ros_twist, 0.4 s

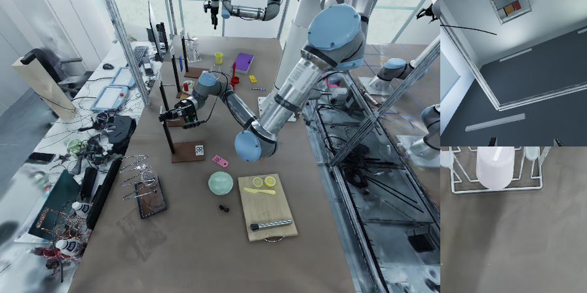R 518 -849 234, 5 -5 -100, 29 -96 6, 88. L 614 593 473, 27 86 44, -91 8 41, 61. Camera 403 1107 996, 1 -59 -80, -100 -4 2

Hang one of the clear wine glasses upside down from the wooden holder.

right_twist: {linear: {x: 0.000, y: 0.000, z: 0.000}, angular: {x: 0.00, y: 0.00, z: 0.00}}
right_gripper: {position: 0.088}
left_twist: {linear: {x: 0.109, y: -0.022, z: -0.120}, angular: {x: 1.08, y: 1.30, z: 0.08}}
left_gripper: {position: 0.062}
